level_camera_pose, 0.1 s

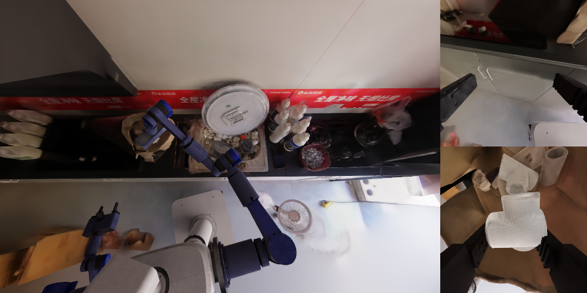R -359 725 263, -37 93 9, 56 15 81, 39. L -675 936 -97, -21 53 82, 97 0 25, 82. Base. Head -28 47. Camera 1050, 0 96 29, 100 0 0
R410681316463593509556515581039 L331734226479553582597500525082 B500500500 E500500

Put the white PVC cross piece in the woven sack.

R409687317463593508556515581033 E501500
